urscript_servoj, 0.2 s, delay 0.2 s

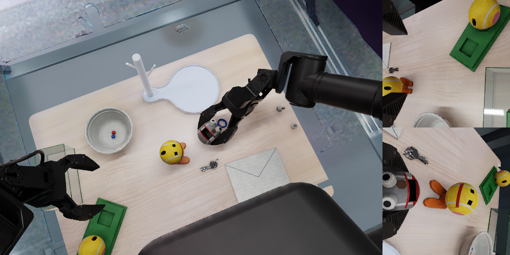R joints -32 -51 72 -76 -20 -18 57, 313 -115 35, -23 72 -66, 96 27 -4, 57. L joints -86 81 -107 -137 -148 -39 50, 263 201 181, -19 -46 -87, 98 -13 -15, 92. Camera 146 8 904, 23 -10 -97, -38 -92 0
servoj([-0.5633, -0.8830, 1.2497, -1.3272, -0.3409, -0.3077, 1.0001]) # right
rq_move(120) # right
servoj([-1.4994, 1.4184, -1.8605, -2.3967, -2.5852, -0.6749, 0.8692]) # left
rq_move(38) # left

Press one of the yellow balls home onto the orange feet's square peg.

servoj([-0.5608, -0.8832, 1.2529, -1.3277, -0.3385, -0.3085, 1.0019]) # right
rq_move(160) # right
